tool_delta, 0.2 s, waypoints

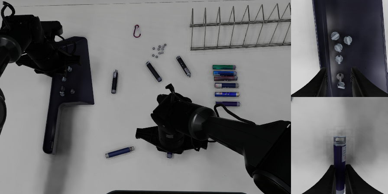R -1 837 242, -3 100 -1, 98 2 -18, 12. L -299 805 450, 1 100 8, 100 -1 -5, 29. Camera 863, -7 91 41, 100 8 0

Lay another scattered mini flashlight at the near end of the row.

R523479483514497453488 L500500500500500500501
